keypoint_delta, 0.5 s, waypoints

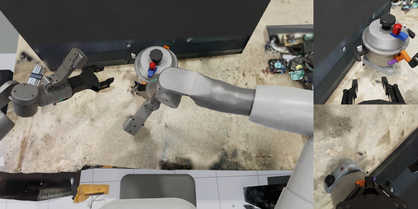R -62 695 295, -40 86 32, -80 -50 35, 0. L -173 666 349, 66 50 56, 65 0 -76, 50. Camera 849, 0 94 34, 100 0 0

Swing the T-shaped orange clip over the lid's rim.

R509494518486502474487502476 L500500500497500504503500497
